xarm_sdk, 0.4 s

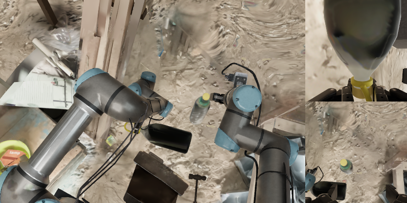R 638 -80 565, 30 7 -95, 26 -97 1, 87. L 495 255 58, -70 -12 -70, -69 -12 71, 33. Camera 156 -6 1675, 30 15 -94, 45 -89 0
right.set_servo_cartesian([637.9, -80.0, 565.2, 179.7, -18.0, 15.0])
right.set_gripper_position(845)
left.set_servo_cartesian([495.2, 254.9, 57.6, 134.5, 0.1, -79.9])
left.set_gripper_position(322)

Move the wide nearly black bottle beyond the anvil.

right.set_servo_cartesian([637.8, -80.1, 565.1, 179.7, -17.9, 15.0])
right.set_gripper_position(850)
left.set_servo_cartesian([518.3, 275.0, 91.8, 139.3, 7.3, -84.5])
left.set_gripper_position(4)
